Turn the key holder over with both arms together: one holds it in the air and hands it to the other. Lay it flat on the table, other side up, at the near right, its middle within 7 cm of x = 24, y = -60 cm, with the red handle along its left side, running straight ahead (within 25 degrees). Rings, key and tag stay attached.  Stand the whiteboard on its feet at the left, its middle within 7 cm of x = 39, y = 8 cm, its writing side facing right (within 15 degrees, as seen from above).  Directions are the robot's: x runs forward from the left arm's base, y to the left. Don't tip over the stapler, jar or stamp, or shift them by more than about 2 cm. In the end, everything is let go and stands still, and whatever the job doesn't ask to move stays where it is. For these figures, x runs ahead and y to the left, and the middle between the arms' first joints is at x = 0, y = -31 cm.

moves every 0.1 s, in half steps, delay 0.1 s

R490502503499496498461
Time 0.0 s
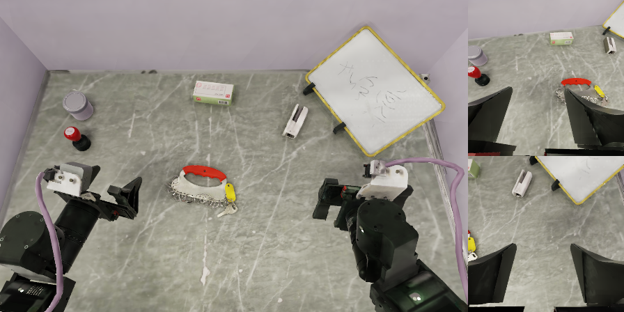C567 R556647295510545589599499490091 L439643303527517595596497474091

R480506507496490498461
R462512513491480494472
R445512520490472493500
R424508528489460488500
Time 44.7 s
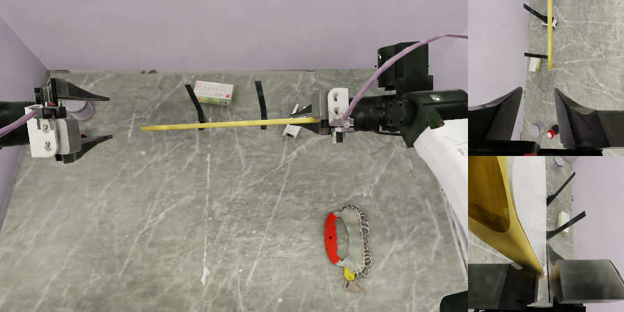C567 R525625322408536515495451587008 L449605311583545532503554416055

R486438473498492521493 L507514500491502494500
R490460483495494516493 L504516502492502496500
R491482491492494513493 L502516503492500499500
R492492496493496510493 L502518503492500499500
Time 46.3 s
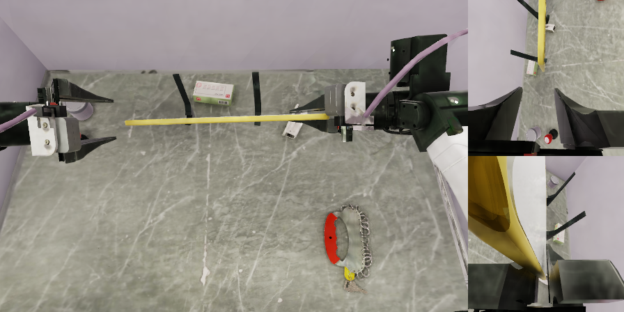C567 R523615318404527512497449586008 L450607311585544529503551414055

R501510504
R501510504
R501508504
R501508504 L514498502502502496500
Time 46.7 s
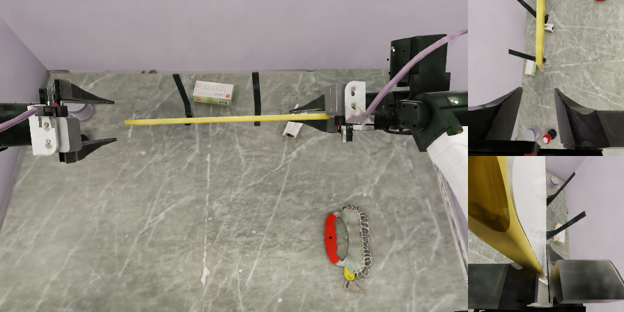C567 R523615318404527512497450586008 L450607311585544529503550414055

R501510504 L525502504503504493500
R500510503 L539504506505506489500
R500510503 L547506508506508488500
R500510503 L557498508509510486500
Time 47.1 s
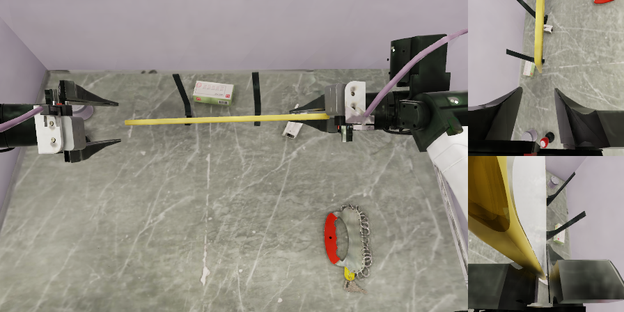C567 R523615318404527512497450586008 L452610312586543527504548412055

R501508504 L557488508511510485500
R502508503 L557484508513508483500
R501510504 L555480507515508484500
R500508503 L542478504515506487500
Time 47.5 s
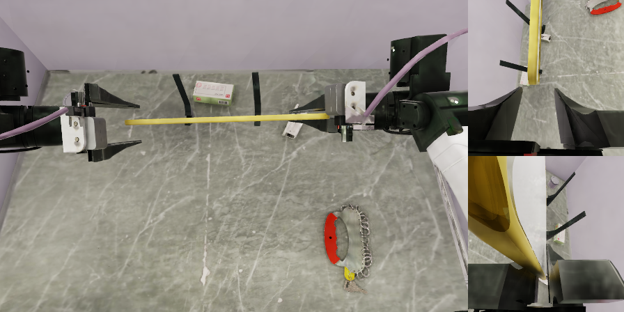C567 R523615318404527512497450586008 L460614313590537523504547412055

R500508503 L538470502516506488500
R501510504 L533466501516506488500
R501508504 L533470498515506489500
R500508503 L532472497513506491500
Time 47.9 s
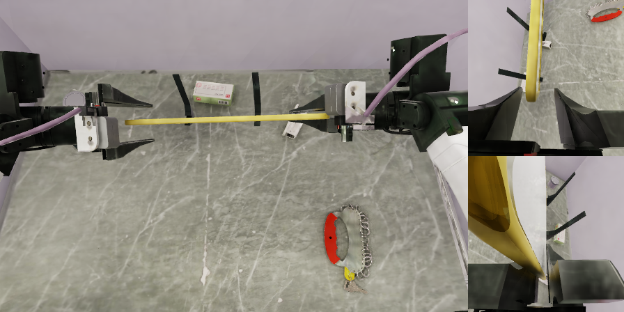C567 R523615318404527512497450586008 L464615314592532522504548412055

R500508503 L531474495514504492500
R501510504 L529474496514504492500
R501510504 L528474494514504492500
R501508504 L526472496514504492500
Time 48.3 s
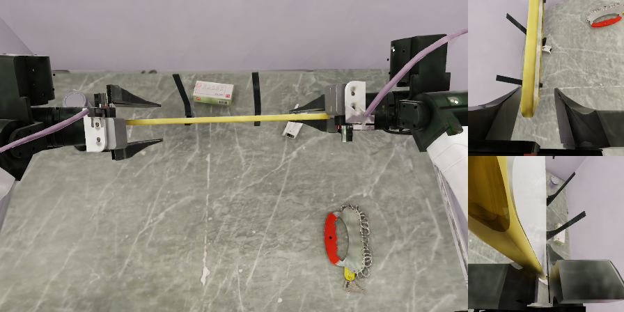C567 R523615318404527512497450586008 L467616315593529521505548412055

R500508503 L518470494514504495500
R500508503 L514470492512504496500
R501510504 L511468492513502498500
R501510504 L510470493513502498500
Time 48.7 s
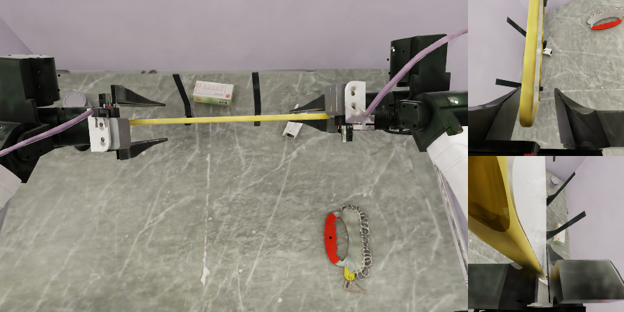C567 R523615318404527512497450586008 L469616315594527520505548413055

R501510504 L510470493512502499460
R500510503 L510472490512502499460
R500510503 L510472490512502499460
R500508503 L510472490512502499483
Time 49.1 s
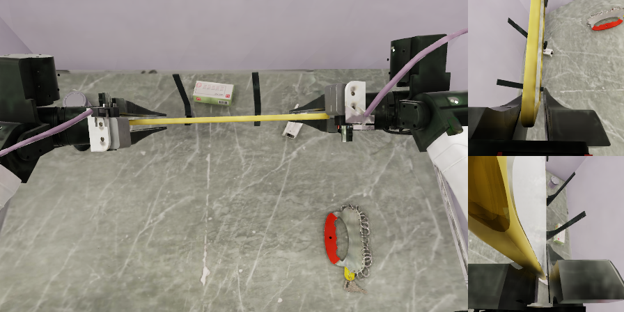C567 R523615318404527512497450586008 L469615315594527521505549413014

R501508504 L509474489509502499489
R501510504 L509474489509502499493
R501508504 L509474489509502499493
R501510504 L509474489509502499493
R501508504 L509474489509502499493
R501510504 L509474489509502499493
R500510503 L509476489509502499493
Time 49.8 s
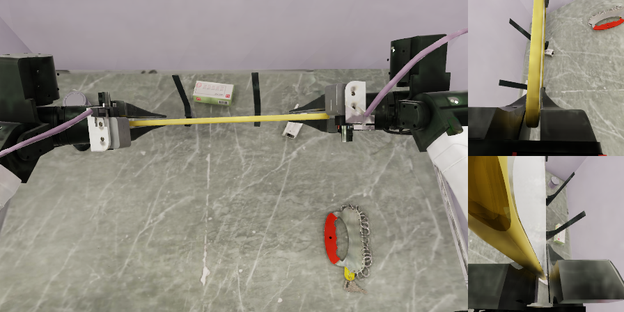C567 R523615318404526512497450587008 L469615316594527521505550413008

R501510504 L509476489509502499493
R501512504 L510480493506504498493
R502514506 L511484495506504498493
R502514506 L512484496506504498493
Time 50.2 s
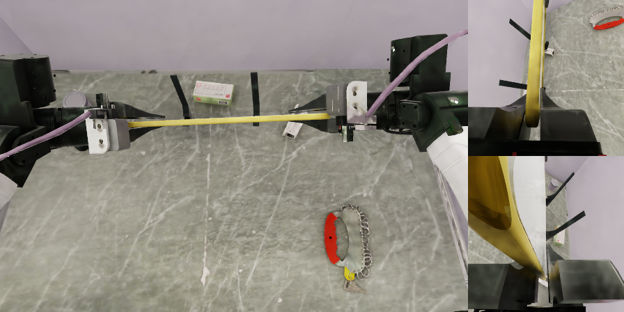C567 R523614318404525511497449586008 L469614315594527522506551414008

R504514505 L512484496506504498493
R504514505 L511484495506504498493
R504514505 L512484496506504498493
R502514506 L512484496506504498493
R502514506 L512484496506504498493
R502514506 L512484496506504498493
R504514505 L512484496506504498493
R504514505 L509486496506504498493
R502514506 L509486496506504498493
R502514506 L508486497506504498493
R502514506 L508486497505504496493
R502514506 L508486497505504496493
R502514506 L508486497505504496493
R502514506 L508486497505504496493
R502514506 L506486495505504496493
R502514506 L506488495505504496493
R502514506 L506488495505504496493
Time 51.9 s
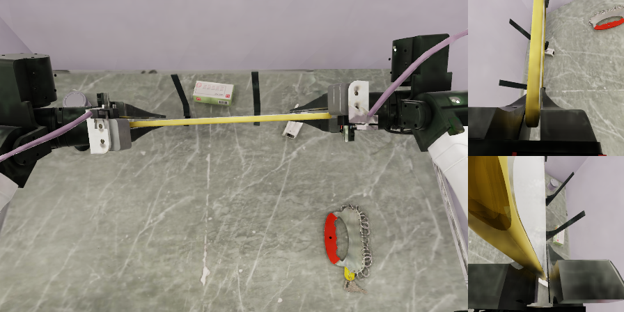C567 R523614318404525511497449586008 L469614315594527522506551414008

R502516506 L506488495505504496493
R502516503 L506490495505504496493
R502516503495502496493 L506490495503504498493
R502516503 L506490495503506498493
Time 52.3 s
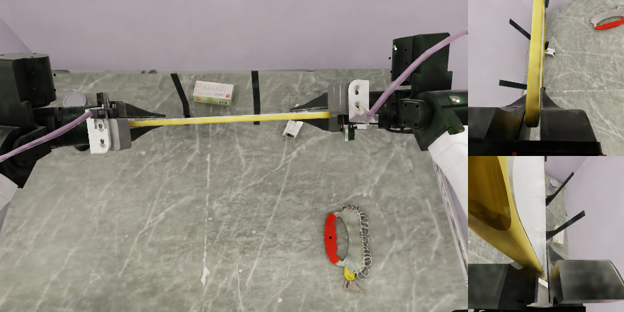C567 R523614318404525511497449586008 L469613315593527523506551414008

R502516503 L506490495503506498493
R503514500 L506490495505506496493
R503514500 L506488495505506496493
R503514500 L508488494505506496493
R503514500496502495540 L508488494505506496493
R503514500496502495540 L506488495505506496493
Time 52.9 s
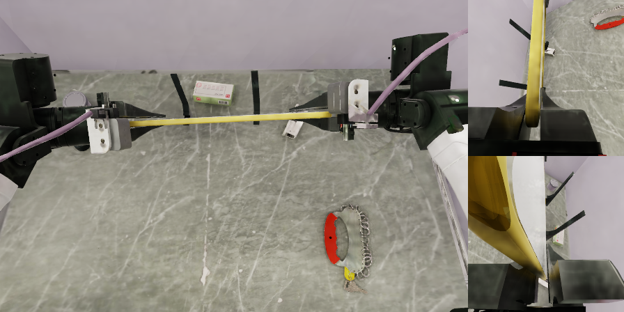C567 R523614319404525511497449586010 L469613315593527523506551414008

R503514500496502495540 L506488495505506496493
R503510500498502497512 L492490503
R503508500499502496508 L486490505
R503508500 L485490506
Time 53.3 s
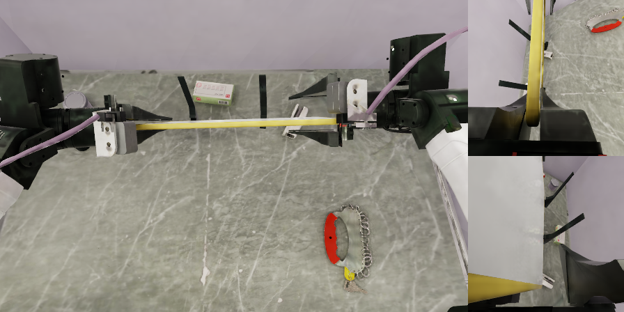C567 R523615319404525511497450587054 L472613313594527520504551414008

R503506500 L486490505
R503506500 L486490505
R503506500 L486490505
R503506500 L485490506
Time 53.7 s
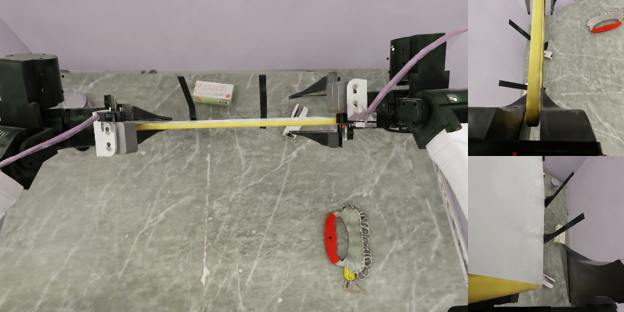C567 R523615319404525511497450587055 L472613313594527520504551414008

R503506500 L485490506
R513502498501504492500 L470488507
R524498495501508487500 L455486506503498498493
R543492491502512479500 L428484503496492495493
R561486488504516472500 L401482503493484493493
R553486489505514476500 L413480506495486494493
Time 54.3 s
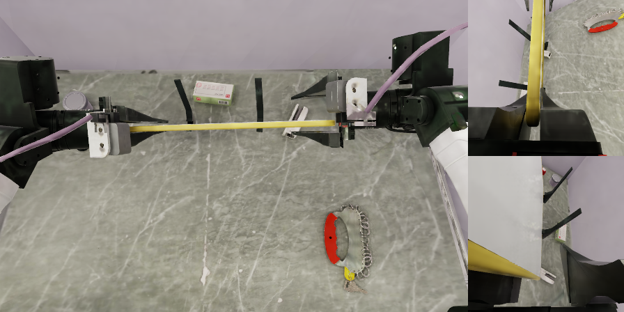C567 R524614318405530513496451587055 L468614313594527520505548412008

R561486485506516474500 L417480498490482493493
R564484479506516471500 L426484487482478488493
R560474477509514471500 L417488481475472486493
R555468477511512475500 L408496478468464483493
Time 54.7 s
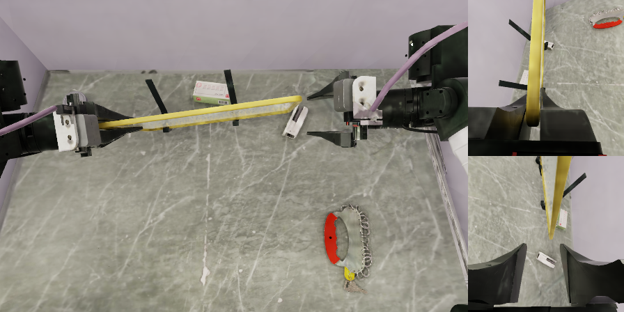C567 R532615318410540519497453588055 L458613313592527528515542410008

R541472478510508483500 L408506482464462481493
R528478480509504489500 L414514483460462479493
R518480484509502491500 L418518485460462479493
R515480487508502494500 L418516483462462478493
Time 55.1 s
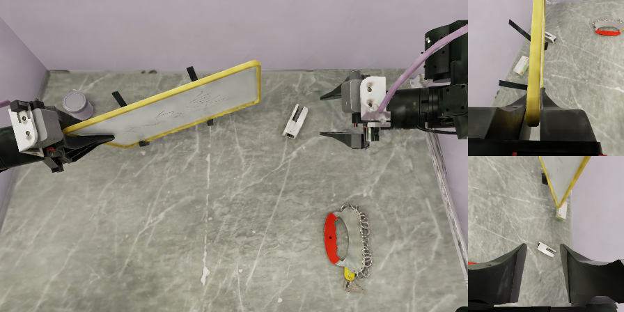C567 R536613317414546522497452588055 L446614309588526540534525409008

R513478488509502496500 L422516480464460477493
R512478489509502496500 L422516477465460476493
R512478489509502496500 L425516478465460476493
R512478489509500496500 L425516478465458476493
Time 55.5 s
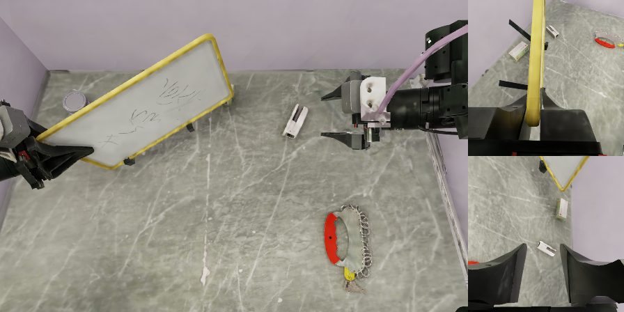C567 R536613317414547522496452588055 L436616304582526551552504414008

R512478489509500496500 L426518480467458475493
R512478489509500496500 L426522477467458475493
R512480489509502496500 L429522477468456473493
R512482489509502496500 L430522479468456473493
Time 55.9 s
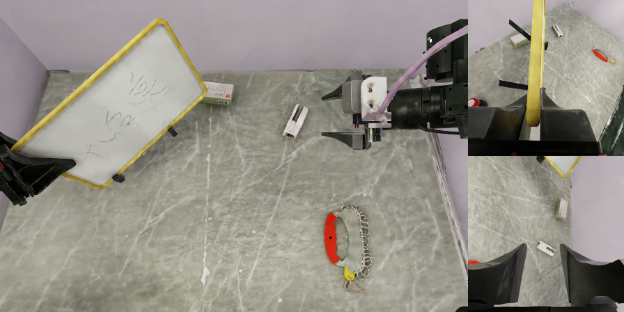C567 R536613317414547522496452588055 L428618299575525561566484426008

R513482491509502496500 L434524476469456471493
R510482490508502497500 L433522479470456472493
R510482490508502497500 L432526478472454471493
R510482490508502497500 L435526478472454471493
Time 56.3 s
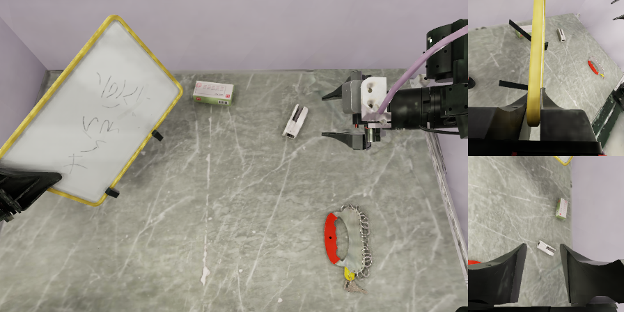C567 R536613317415547522496452588055 L422620294567524570574464443008

R510482490509502496500 L435528478473454470493
R510482490509500496500 L435526478473454470493
R510482490508500497500 L438528479475454469493
R509486491506500498500 L439528477477454468493
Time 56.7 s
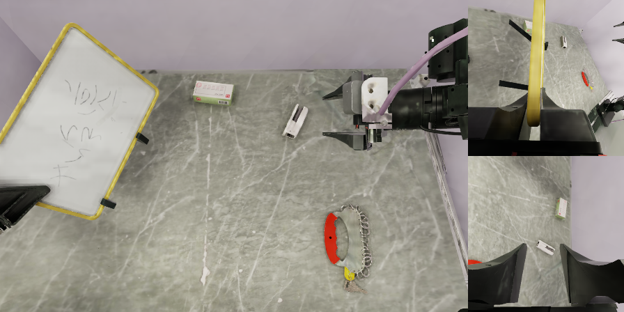C567 R536612316415547522496451587055 L416622289556524579575446463008

R510488493506500498500 L442530478478454466493
R510486493506502498500 L442528478478452466493
R510486493506502498500 L440542479480452465493
R510488493506502498500 L439558477480452465493
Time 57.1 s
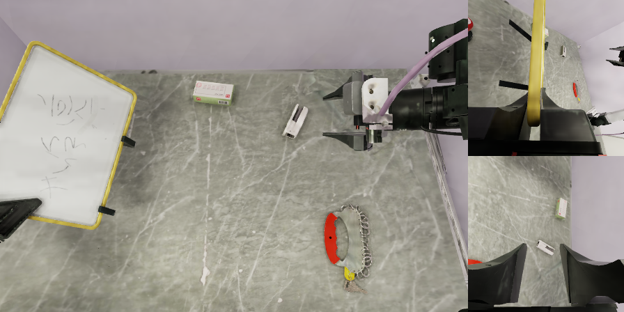C567 R536612316415547522496451587055 L412626284545524586570430483008

R508488494506500498500 L445580485483462473493
R508488494506500498500 L451592494487470482493
R508488494506502498500 L458588500491478491493
R508488494506502498500 L459568505496482498493
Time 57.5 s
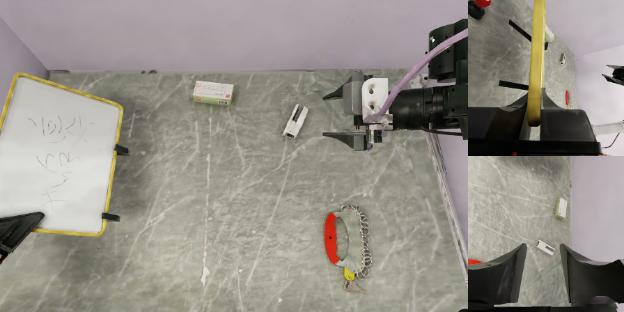C567 R536612316415547522496451587055 L409636280536525590559419499008

R508488494506502498500 L457558506500484503493
R510488493506500498500 L459550508500486507493
R508488494506500498500 L460552507500488507493
R508488494 L465548506499490506493
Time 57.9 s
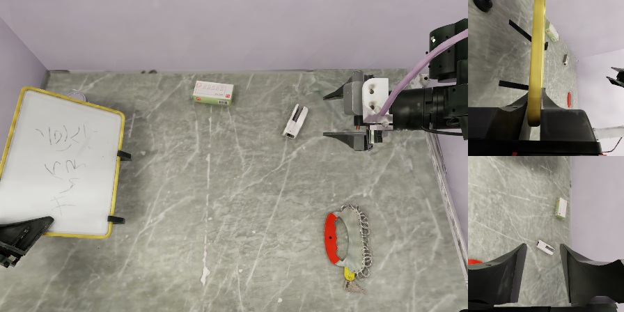C567 R537612316415547523496451587055 L408644280535525590557418501008

R505490494 L465544506499490506493
R505490494 L465534503499490506493
R505492494 L467530502500490507493
R505492494 L468530501500490507493
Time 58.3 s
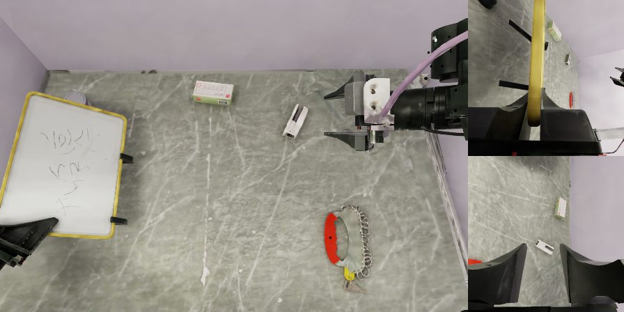C567 R537612316415547523496451587055 L407648281535526590557418502008

R505492494 L471534501499490506493
R505492494 L471538501498490504493
R505492494 L471534501498490504493
R505492494 L471526501499490506493
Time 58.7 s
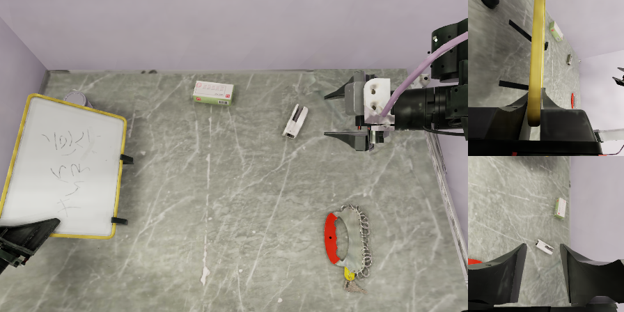C567 R537611316415547523496450586055 L407651281534525590557418501008

R504496495 L471520501499490506493
L471518501499490506493
R502504499 L473518500498490504493
R502506499 L473518497497490502493
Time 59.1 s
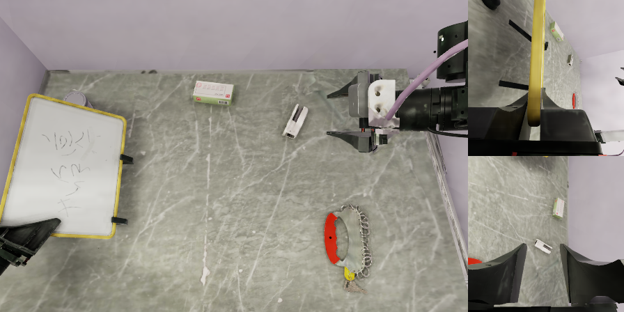C567 R537610315415547524496448585055 L407651281534525591558419501008

R502506499 L473520497497490502493
R500504500 L473520497497490502493
R500506500 L474520499497490502493
R500504500 L474520499497490502493
R500504500 L474520499497490502493
R500504500 L474518499497490502493
R500504500 L474518499497492502493
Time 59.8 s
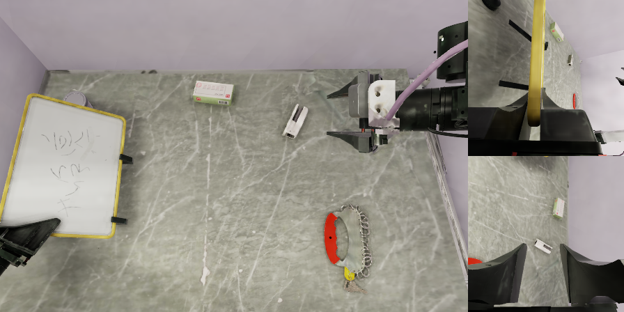C567 R538610315415547524495448585055 L407652281534525591558419501008

R500504500 L477516499497492502493
R500504500 L482514498497494502493
R501504502 L482512498498494504493
L482512498498494504493
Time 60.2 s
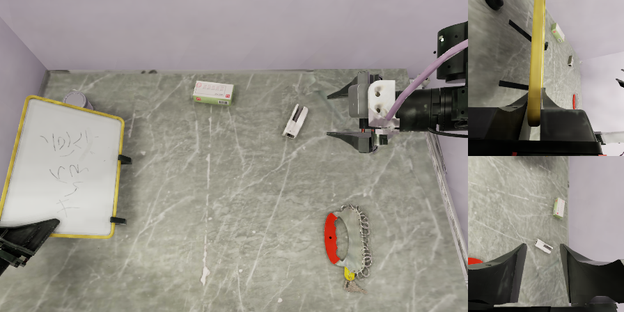C567 R538610315415547524495449586055 L406652281533525591558418502008

L482512498498494504493
L482512498498494504493
L482512498498494504493
L484512499498494504493
L490508500
L496504501
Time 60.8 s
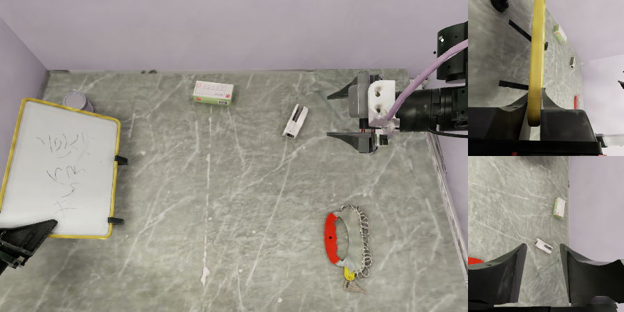C567 R538610315415547524495449586055 L404653281531526592558419504008

hold
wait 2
L498510501
L498520501
L498530501
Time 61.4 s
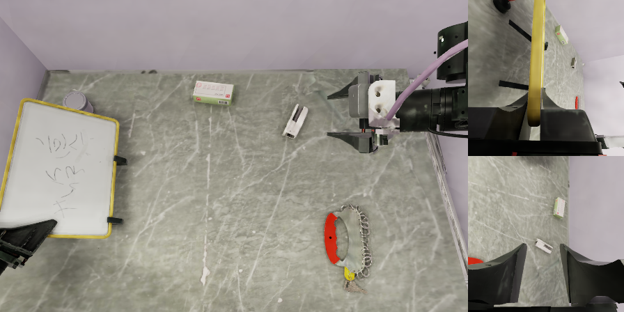C567 R538610315415547524495449586055 L404654281530527592559419504008

L498532501
L498522501
L497516502
L495512504
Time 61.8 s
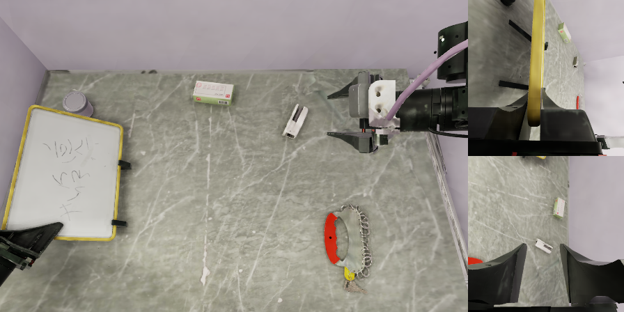C567 R538610315415547524495449586055 L404659281530527591558419505008

L497514502
L498512501
L498512501
L498514501
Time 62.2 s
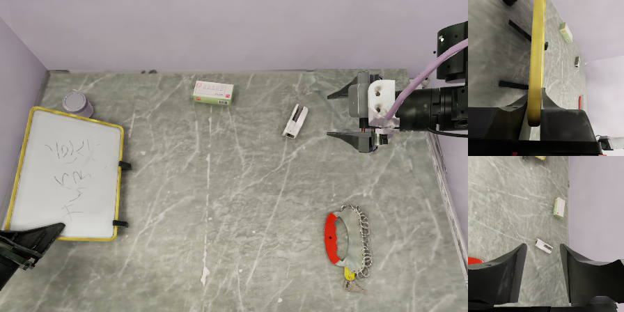C567 R538610315415547524495449586055 L404661281530527591558419505008

L498516501
L498510501
L498504501
hold
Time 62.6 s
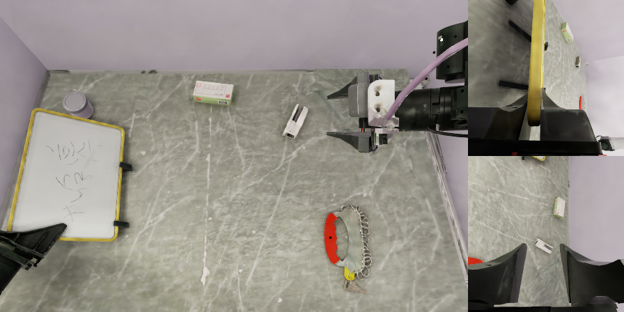C567 R538610315415548524495449586055 L404663281530527592558419505008

hold
hold
hold
hold
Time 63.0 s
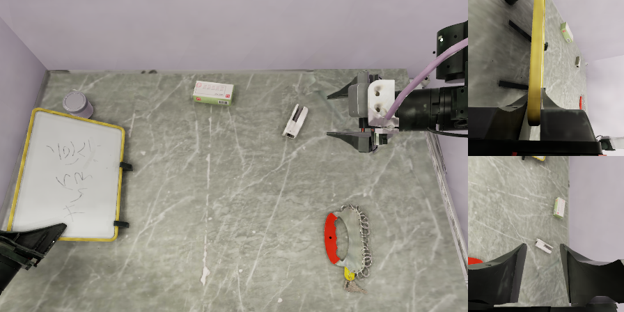C567 R538610315415548524495449586055 L404663281530526592558419504008

hold
L497504500
L497504500
L497504500
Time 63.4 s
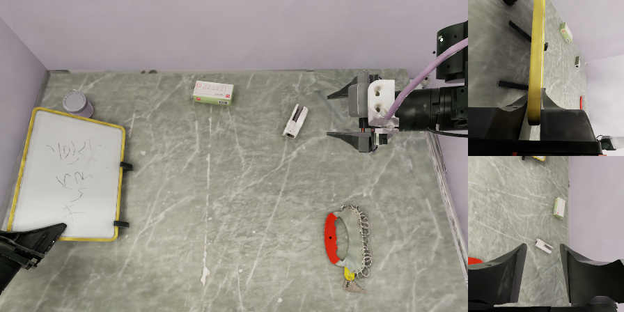C567 R538610315415548524495449586055 L404663281530526592559419503008

L499504498
L499504498
L499504498
hold
L499504498
L499504498
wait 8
L500504500498500501540
L500502500498500501540
L500500500498500497536
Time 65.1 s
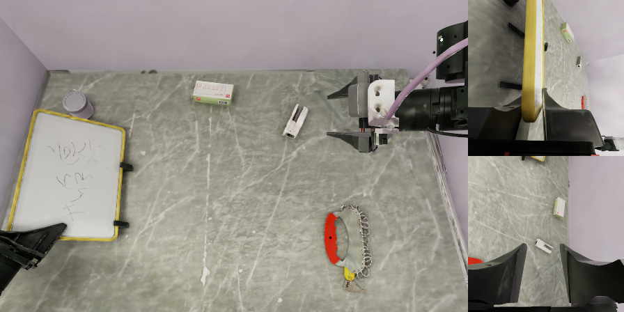C567 R538610315415548524495449586055 L403664281529527592561421503029

L504496499497500490505
L507494500498500487500
L507494500497500485500
L509492499497500485500
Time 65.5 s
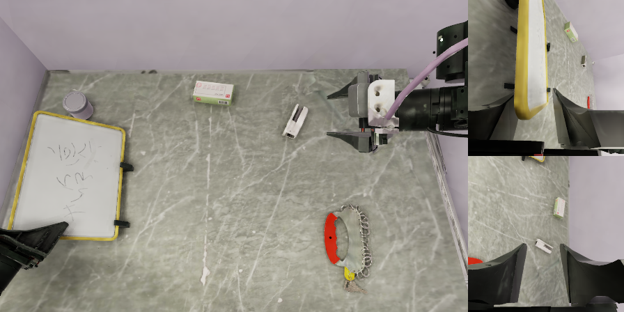C567 R538610315415548524495449586055 L403664281528527592564424503049

L509492499497500485500
L509492499497500482500
L509492499497500482500
L508490487497500482500
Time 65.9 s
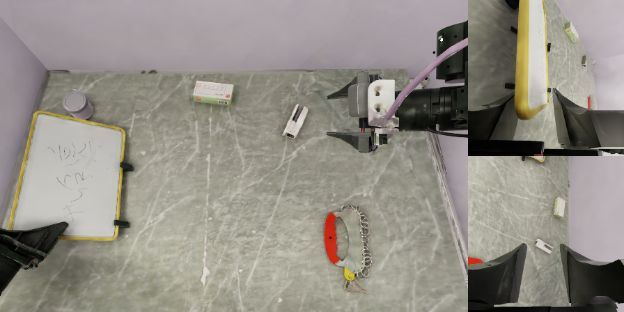C567 R538610315415548524495449586055 L403664281528528592565424503049

L508490477497500482500
L508486457497502482500
L515482445499504481500
L521482450499508478500
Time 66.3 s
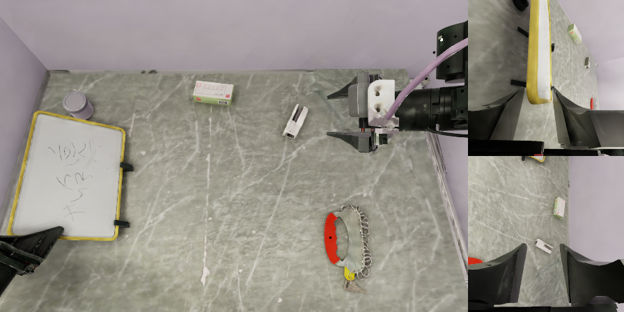C567 R538610315415548524495449586055 L400665277524529593566425506049

L524476458501510477500
L524470468502512479500
L519466472505510479500
L520466476505508479500
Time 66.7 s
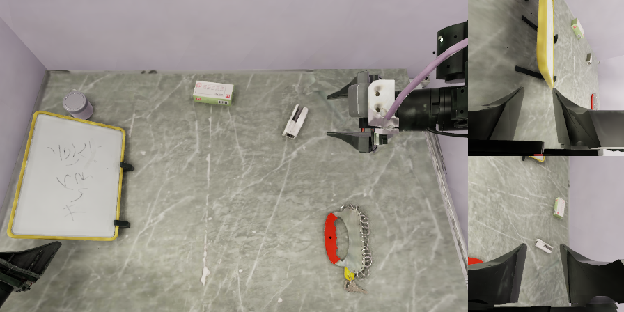C567 R538610315415548524495449586055 L400666270524532592566426508049

L520468480505508476500
L520468483507506475500
L517466485507506475500
L515464487508504477500
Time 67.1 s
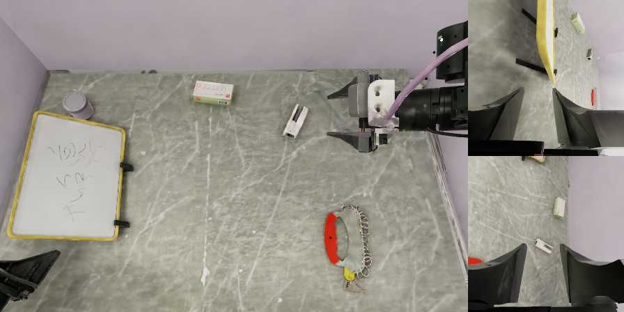C567 R538610315415548524495449586055 L400666266526533591567426507049

L513462493509504479500
L513462498508502477500
L512462503508500477500
L509462509508498477500
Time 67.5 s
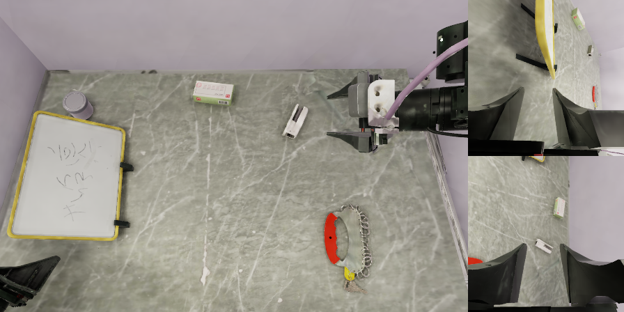C567 R538610315415548524495449586055 L401666264528533590568427506049

L504462509508498477500
L504462509508498477500
L504462509508498477500
L503462510508498477500
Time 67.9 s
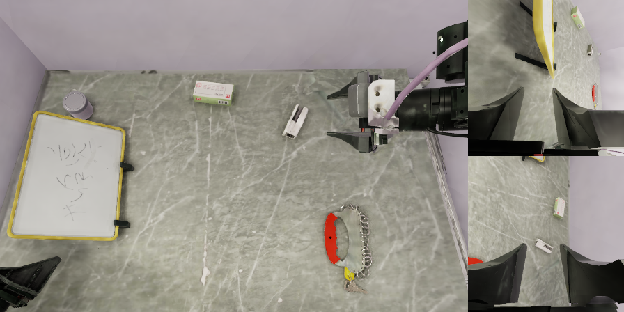C567 R538610315415548524495449586055 L402666263529533590568426506049

L503462510510496476500
L503462510508496477500
L503462510508496477500
L503462510508496477500
L503462510508496477500
L503462510508496477500
L503464510508498477500
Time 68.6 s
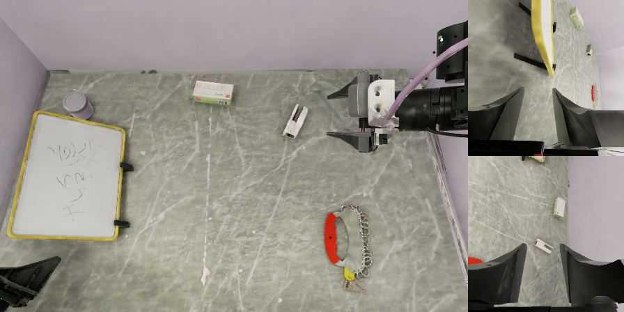C567 R538610315415548524495449586055 L402665264529531590566425505049

L503472508506498481500
L505482504504498485500
L508492501501498487500
L506494501499500488500
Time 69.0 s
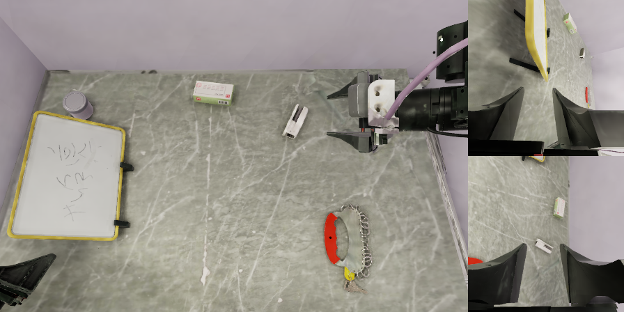C567 R538610315415548524495449586055 L401662265529528591564423503049

L506496501499500488500
L506496501500500490500
L504496502500500490500
L504498502500500493500
